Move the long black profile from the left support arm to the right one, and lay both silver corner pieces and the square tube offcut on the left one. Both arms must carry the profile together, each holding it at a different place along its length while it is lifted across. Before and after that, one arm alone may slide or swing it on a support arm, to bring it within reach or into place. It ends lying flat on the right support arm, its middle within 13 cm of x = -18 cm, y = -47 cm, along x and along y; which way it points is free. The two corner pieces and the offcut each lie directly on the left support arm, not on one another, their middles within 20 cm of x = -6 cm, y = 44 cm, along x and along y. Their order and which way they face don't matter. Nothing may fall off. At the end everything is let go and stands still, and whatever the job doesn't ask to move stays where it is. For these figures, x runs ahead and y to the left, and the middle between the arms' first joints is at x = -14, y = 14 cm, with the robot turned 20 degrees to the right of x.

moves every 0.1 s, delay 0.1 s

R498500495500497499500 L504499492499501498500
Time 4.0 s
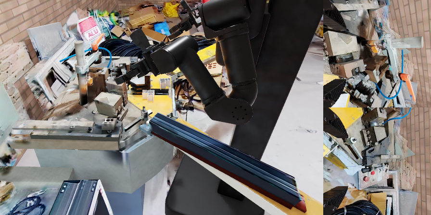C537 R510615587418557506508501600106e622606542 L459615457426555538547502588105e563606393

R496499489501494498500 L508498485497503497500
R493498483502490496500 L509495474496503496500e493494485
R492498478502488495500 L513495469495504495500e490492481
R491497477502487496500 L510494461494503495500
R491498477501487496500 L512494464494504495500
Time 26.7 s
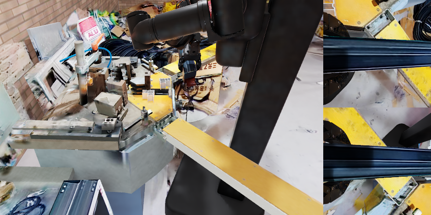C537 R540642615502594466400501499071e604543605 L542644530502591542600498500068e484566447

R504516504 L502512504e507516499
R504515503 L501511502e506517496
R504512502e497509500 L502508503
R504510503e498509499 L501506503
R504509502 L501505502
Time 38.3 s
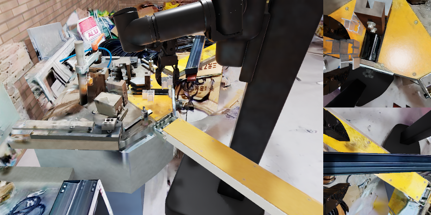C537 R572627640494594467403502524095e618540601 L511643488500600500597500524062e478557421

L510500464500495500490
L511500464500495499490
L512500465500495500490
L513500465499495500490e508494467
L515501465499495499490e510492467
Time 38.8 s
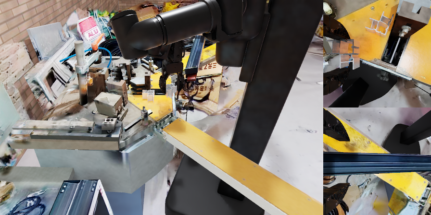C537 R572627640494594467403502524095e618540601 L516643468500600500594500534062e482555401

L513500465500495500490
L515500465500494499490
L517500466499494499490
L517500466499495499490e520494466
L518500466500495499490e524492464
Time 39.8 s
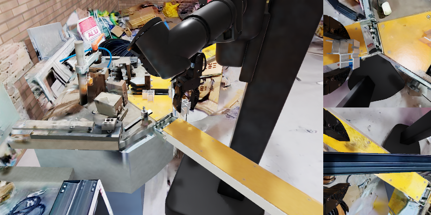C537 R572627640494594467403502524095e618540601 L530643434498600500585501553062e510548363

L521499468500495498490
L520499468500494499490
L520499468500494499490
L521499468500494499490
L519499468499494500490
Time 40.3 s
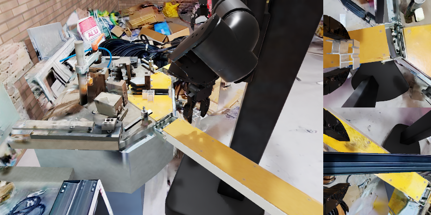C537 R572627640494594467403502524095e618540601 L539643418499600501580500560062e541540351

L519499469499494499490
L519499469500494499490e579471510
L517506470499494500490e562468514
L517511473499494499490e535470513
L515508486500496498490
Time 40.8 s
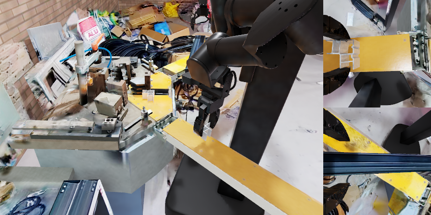C537 R572627640494594467403502524095e618540601 L545645404498600500574501567062e570529352

L511512491
L505518497
L504518497
L502515499e486507495
L502512499501499500490e487504496
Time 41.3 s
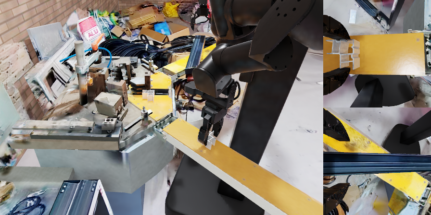C537 R572627640494594467403502524095e618540601 L548652400499600500573501569062e571528352

L503509498
L505508498
L503508499
L501507499
L500507499
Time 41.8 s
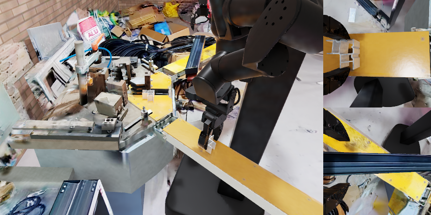C537 R572627640494594467403502524095e618540601 L549656399500600501572500569062e567529351

L500506500e490504498
L500503500e491502498
L502501500
hold
hold
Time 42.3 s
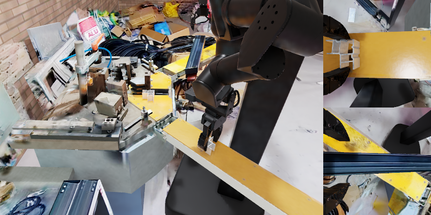C537 R572627640494594467403502524095e618540601 L549658399499600501572500569062e564530350

hold
L501500500500499500526
L501499499500499500526
L501499499499500500522
L500499500499500500509
L497477505501501500500
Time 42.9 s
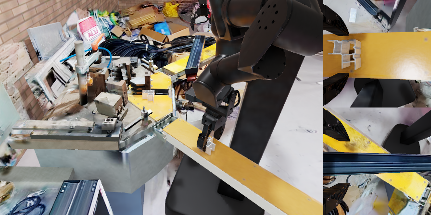C537 R572627640494594467403502524095e618540601 L550658399500600500572500570086e564529351

L495455507
L486459515501505501500
L478473523502508502500e474493496
L471487528504509504500e458511490
L474495527503509503500
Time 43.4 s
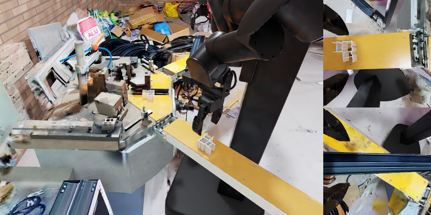C537 R572627640494594467403502524095e618540601 L543642408500600504577498564087e560525351

L475499528503508502500
L472500529503509503500
L473501528503509503500
L474501528504508502500
L474500528504508502500
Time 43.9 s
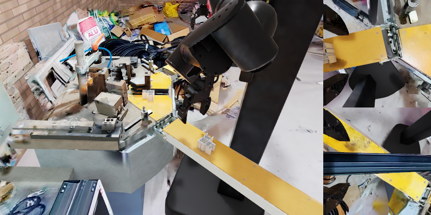C537 R572627640494594467403502524095e618540601 L532642423499599510586496552087e537537351

L473500529503508503500
L474500529503508503500
L474500529504508503500
L474500529503508503500
L476500529503508502500
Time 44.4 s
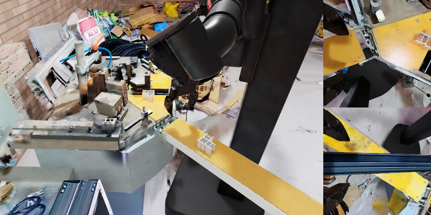C537 R572627640494594467403502524095e618540601 L522642436498599515592496540087e518545357

L475500529503508502500
L475500528503507502500
L475499529504507502500
L476499529504508502500
L476499529503508502500
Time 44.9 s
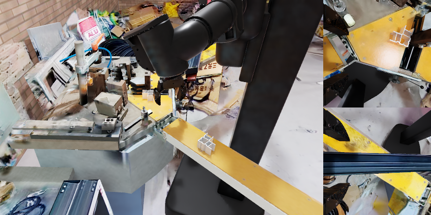C537 R572627640494594467403502524095e618540601 L510643451498598522596496526087e503548367

L476499529503508502500e475497524
L475499530503508502500e478495523
L476500528503507502500
L477500529503507502500
L477499529503507502500
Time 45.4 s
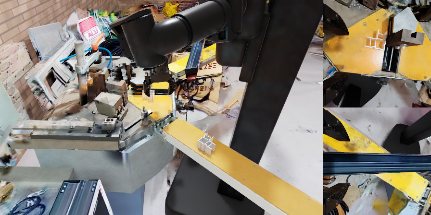C537 R572627640494594467403502524095e618540601 L499643466500596527599497512087e491548379

L477498530503508502500
L479499527503507502500
L486499517502504502500
L490505512502502501500
L491509511502503501500
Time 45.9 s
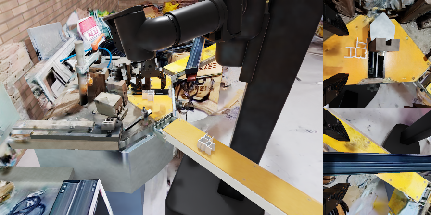C537 R572627640494594467403502524095e618540601 L490643479500595533600499501087e485549389

L494511509
L497510507500502500500
L497509506
L498507504500501500500
L498506503501502500500
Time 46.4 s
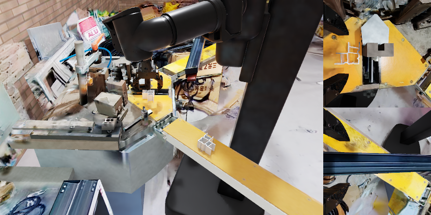C537 R572627640494594467403502524095e618540601 L487647483500594533600500497087e484551392

L498506503
L498506502
L498506503
L499504502
L501502500
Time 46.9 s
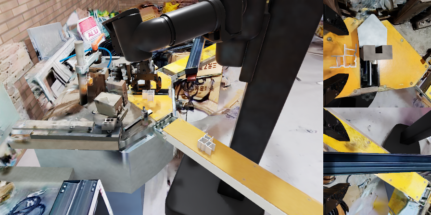C537 R572627640494594467403502524095e618540601 L485650485501594534600501496087e483552393

hold
hold
L501507499
L501513498500501500500
L501514497
L501511498
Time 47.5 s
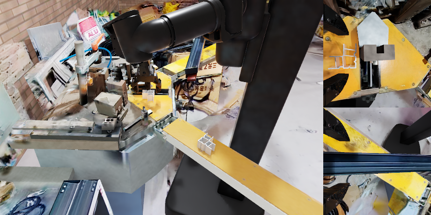C537 R572627640494594467403502524095e618540601 L485653485501594535600501495087e483553394

L501509499
L501508498
L501508498
L501508498
L501507499
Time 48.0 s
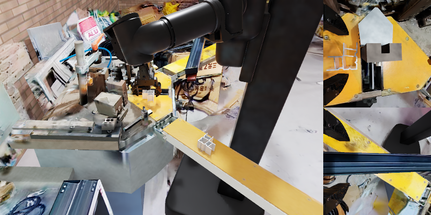C537 R572627640494594467403502524095e618540601 L485657484501594535600501495087e484555394

L501504499
hold
hold
hold
L500501500500500499460
L500501500500500499460
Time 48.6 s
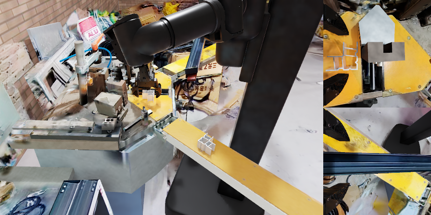C537 R572627640494594467403502524095e618540601 L485658484501594534600500495084e484555394

L499500500500500500465
L500500500500500500483
L500500500500500500484
L500500500500500500483
L500491500
L500482500
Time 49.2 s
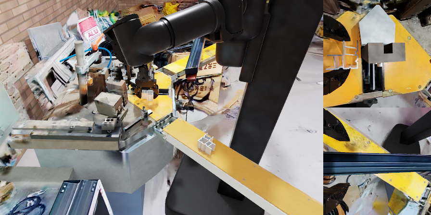C537 R572627640494594467403502524095e618540601 L486658483502594534600499495062e484554394

L497469502
L496461502
L496473503
L495489503
L498498500
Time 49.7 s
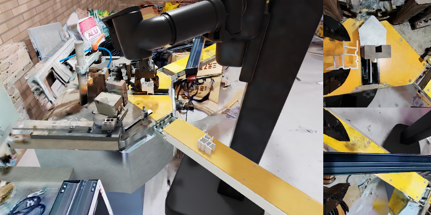C537 R572627640494594467403502524095e618540601 L486646484502594534600500495062e484550392

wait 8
L505495494500498500490
L510490487500496500490
L515492480500493500490
L518496475500491500490
L523500472500491500490
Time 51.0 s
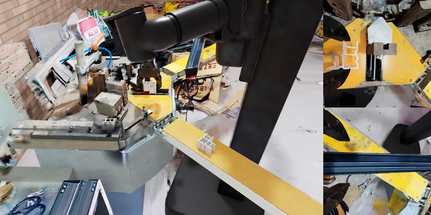C537 R572627640494594467403502524095e618540601 L490643476498594534600501505062e489549384

L524501471500491500490
L526502470500491498490
L525502471500491498490
L524502471500491499490
L525502471500491499490
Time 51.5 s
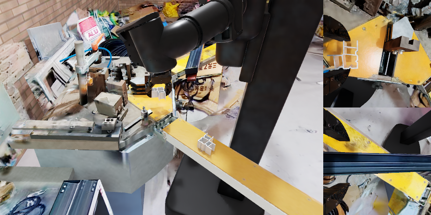C537 R572627640494594467403502524095e618540601 L500642463492594534598501520062e500548370

L525502470499490499490
L525502470499490499490
L525501471500491499490
L526501471500491499490
L526501471500490498490
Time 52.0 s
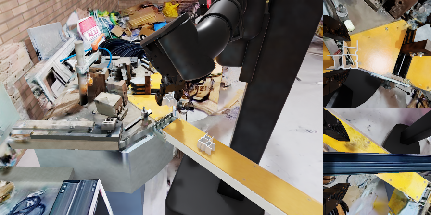C537 R572627640494594467403502524095e618540601 L510642448486594532593502537062e519544357

L527501470500490498490
L526501470500490498490
L527501471500490498490
L526501470500490498490e560473496
L528501470500490498490e558468502
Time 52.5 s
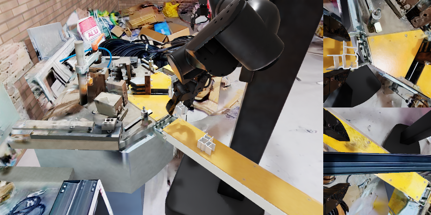C537 R572627640494594467403502524095e618540601 L520642433481593530586501552062e545533350

L526501470500489498490
L528502470500489497490
L526509471499490498490
L524515473499491498490
L517511483499494498490
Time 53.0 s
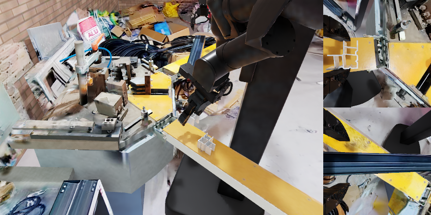C537 R572627640494594467403502524095e618540601 L531645417475593526575501567062e566519353

L511514491499497498490
L505518497e485515493
L503519497e484516493
L504515498
L503512498
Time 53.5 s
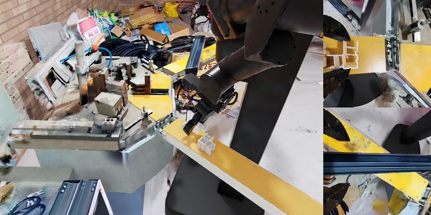C537 R572627640494594467403502524095e618540601 L534652415476594525573500568062e563522352

L502510499
L502508499500499500490
L502508499
L502508498
L502508498
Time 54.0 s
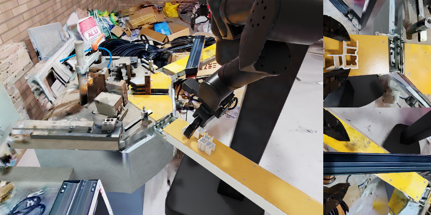C537 R572627640494594467403502524095e618540601 L535656414476594525572500569062e561526351

L502506499
L502503500
hold
hold
hold
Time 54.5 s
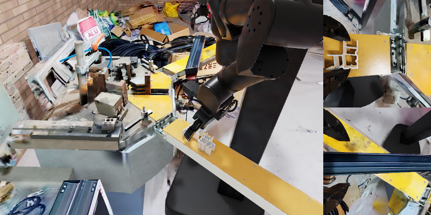C537 R572627640494594467403502524095e618540601 L535658414476594525572500569062e560528350

L501500500500499500522
L501500499500499500522
L500499499500500499519
L500499499500500500508
L499485500
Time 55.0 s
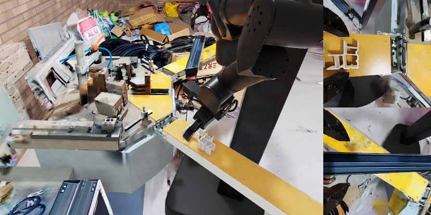C537 R572627640494594467403502524095e618540601 L535658414476594525572500569083e562525351

L500472500
L488463501499497498500
L477460501499494497500
L466470503499493499500
L463484501498492499500
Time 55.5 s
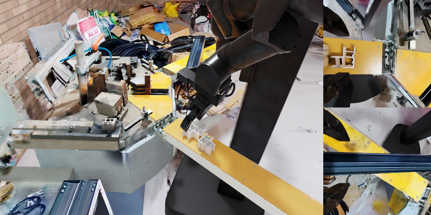C537 R572627640494594467403502524095e618540601 L529642414480595522565497576083e566518354

L459491503498493499500
L457493503498493499500
L457494502498492499500
L458495501498492499500
L459495501498492499500
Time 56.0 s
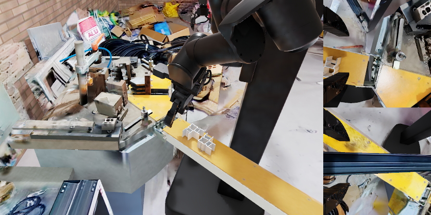C537 R572627640494594467403502524095e618540601 L511639415483597515552496585083e555527350

L460495501498491498500
L461496501498491498500
L461496501498492498500
L462496502499491498500
L461495502499491498500
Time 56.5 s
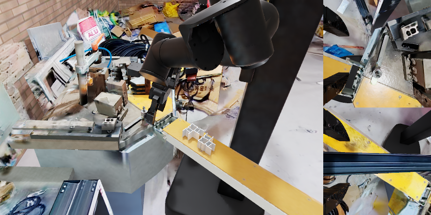C537 R572627640494594467403502524095e618540601 L493638416486599510536496593083e537534351

L462495501498491497500
L462495501498491497500
L462496502499491498500
L462496502499491498500
L463496502498490497500
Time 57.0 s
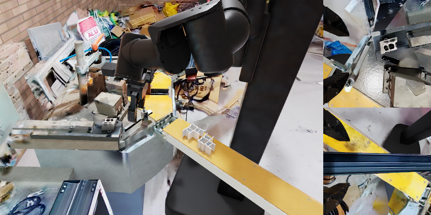C537 R572627640494594467403502524095e618540601 L477636417491599506522496598083e524539354

L463495502498490497500
L463495502499491497500
L466496501499492497500
L477497501499494499500
L484504501499496499500
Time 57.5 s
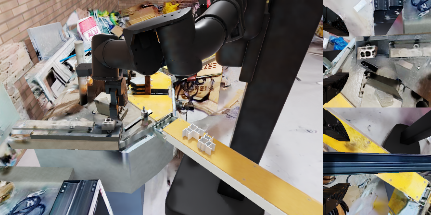C537 R572627640494594467403502524095e618540601 L460634418497600502506498600083e511544360

L486509500499496499500
L487510500499496499500
L491509499499497498500
L493507500
L495506499500498499500
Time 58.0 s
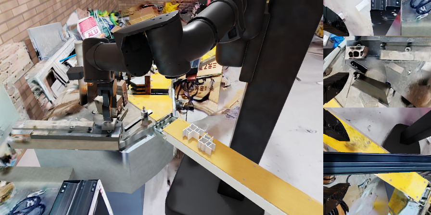C537 R572627640494594467403502524095e618540601 L453638419498600501500499600083e506547365

L496506499
L496506499499498499500
L496506500
L496505500500499499500
L498503499
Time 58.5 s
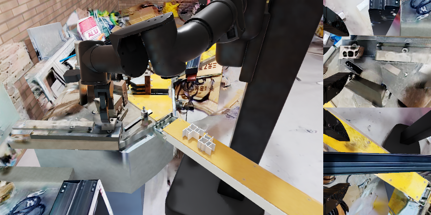C537 R572627640494594467403502524095e618540601 L450640419499600500497500600083e504548366

L500502499
L502501500
L502501500
L502501500
hold
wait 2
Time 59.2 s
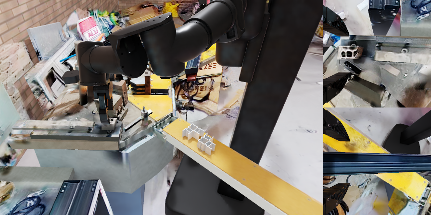C537 R572627640494594467403502524095e618540601 L450640419500600500497500600083e503548367

hold
L500507499500499500482
L500513498500499500482
L501514497499500500486
L501510498499500500495
L500508499
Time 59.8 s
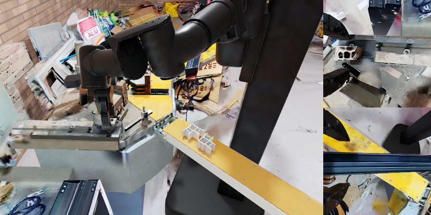C537 R572627640494594467403502524095e618540601 L450645418500600500496500600066e503549367

L500507499
L500507499
L500508499
L499507499
L499504499
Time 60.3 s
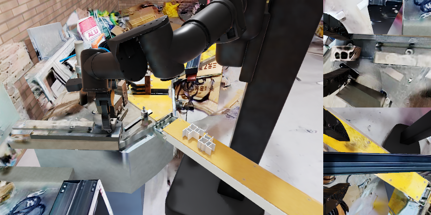C537 R572627640494594467403502524095e618540601 L451649418500600500496500600066e502550368

hold
hold
hold
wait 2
L500500500500500500460
L500500500500500500460
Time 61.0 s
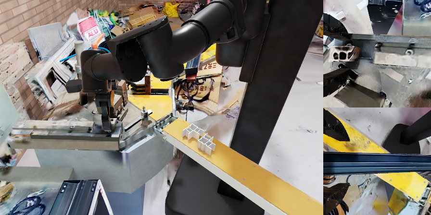C537 R572627640494594467403502524095e618540601 L450649418500600500496500600061e502550368

L500500500500500500461
L500500500500500500479
L500500500500500500484
L500500500500500500484
L500500500500500500485
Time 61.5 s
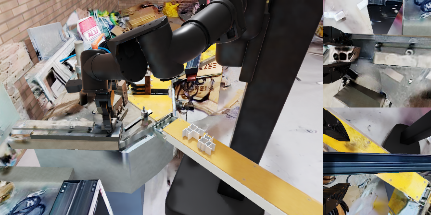C537 R572627640494594467403502524095e618540601 L450649418500600500496500600034e503550368

L500491500
L500482500
L499469500
L497461501
L496474502
L497490502
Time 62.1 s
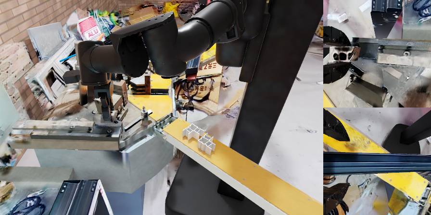C537 R572627640494594467403502524095e618540601 L451638418501600500496500600034e504547366

L499498500
L499498500
L499498500
L499498500
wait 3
L508494499500503500490
L515490497500505500490
L524491496500508500490
L531494495500510500490
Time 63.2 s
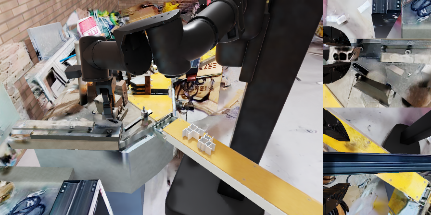C537 R572627640494594467403502524095e618540601 L456634417500600500503500600034e508545363

L535498494501511500490
L535500494501511500490
L537501494500510499490
L538501495500511499490
L538502497500511499490
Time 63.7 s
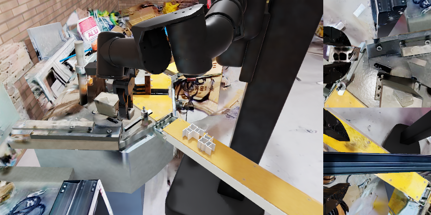C537 R572627640494594467403502524095e618540601 L472632414499600500520500598033e517541357

L537503498500511499490
L538504501500512499490
L538505503500511499490
L538506506500511499490
L537506507500511499490
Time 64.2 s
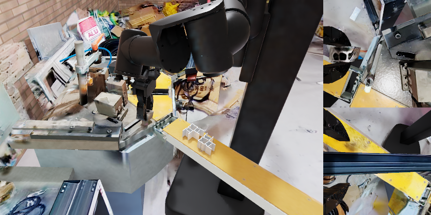C537 R572627640494594467403502524095e618540601 L489634414499600500540500592033e526539353

L537507510500511499490
L536508511500511499490
L537508513500511499490
L536509514500511499490
L535510515500511498490
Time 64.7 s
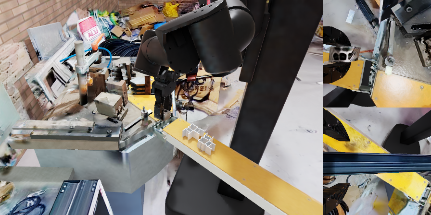C537 R572627640494594467403502524095e618540601 L506637419498600500557501582033e528539353

L535510515500511498490
L532516513500510499490
L529520511501508499490
L520514506500505498490
L513515503500502497490
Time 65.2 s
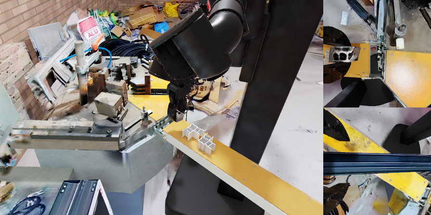C537 R572627640494594467403502524095e618540601 L520645425499600500571501571033e522543355

L506519502
L506519500
L506515500500501499490
L506512500
L506510500
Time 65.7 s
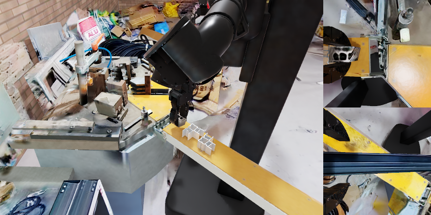C537 R572627640494594467403502524095e618540601 L521652426499600500571500570033e519546357

L505509500
L504508500
L504508500
L504508500
L504507500
